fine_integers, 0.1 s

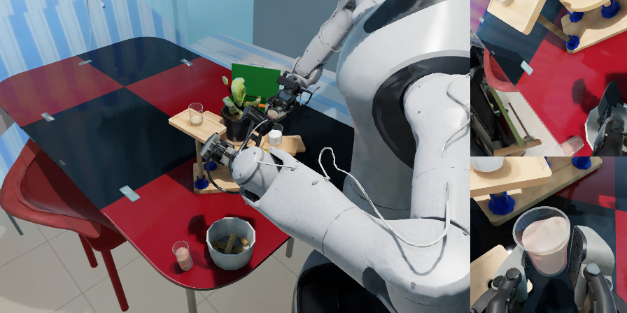R 261 -355 105, 52 77 -37, 85 -51 13, 35. L 377 72 272, 36 -80 -48, -80 0 -60, 102. Camera 308 780 851, 5 -77 -63, -100 -7 0
26066,-35463,10532,-19340,-12080,-14051,3514,37700,7209,27178,14699,-20715,14804,10231

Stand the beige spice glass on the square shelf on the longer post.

31129,-31513,14139,-18524,-12767,-13711,2464,37703,7200,27170,14696,-20709,14809,10368
